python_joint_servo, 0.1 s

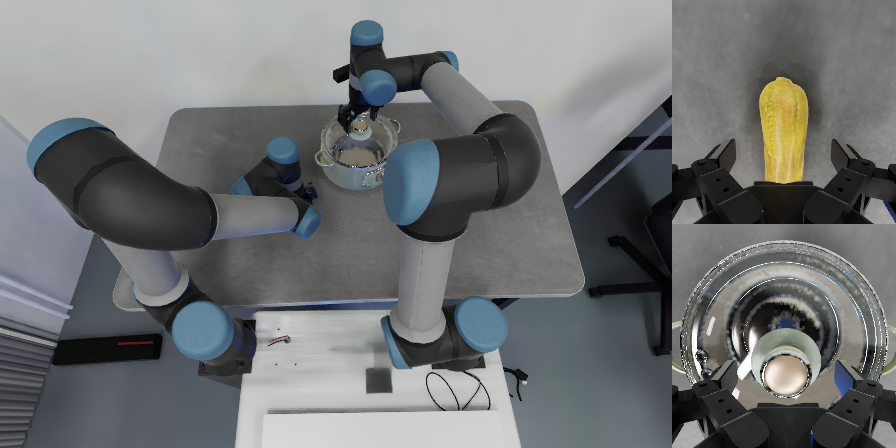R joints -171 -69 87 -108 -90 -23, 599 -72 192, 0 0 -100, 52 -85 0, 85. L joints -220 -80 132 -142 -90 -63, 403 133 27, 0 0 -100, 39 -92 0, 85. Camera -177 9 998, 48 0 -88, -2 -100 -1
right.servo_j([-2.990, -1.199, 1.519, -1.892, -1.568, -0.401])
right.gripper.move(0.085)
left.servo_j([-3.842, -1.394, 2.305, -2.480, -1.572, -1.101])
left.gripper.move(0.085)

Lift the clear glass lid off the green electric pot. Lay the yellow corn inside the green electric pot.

left.servo_j([-3.841, -1.399, 2.302, -2.474, -1.572, -1.100])
